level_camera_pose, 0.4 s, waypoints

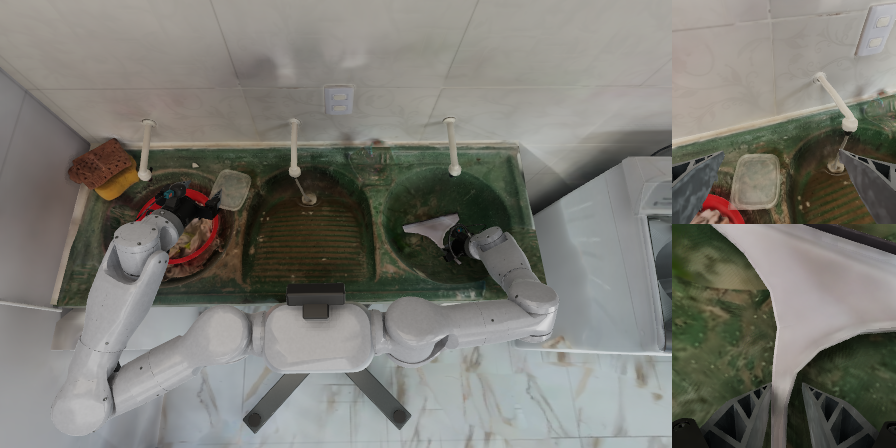R 406 1311 346, -32 92 22, 77 12 63, 19. L -324 864 379, 22 56 80, 96 0 -27, 83. Camera 1205, 1 95 32, 100 -1 0
R601828336468592522577512563019 L419716345522556580596500473083

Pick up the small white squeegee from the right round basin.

R599822337462589524576515563000 L419716345522556580596500473043
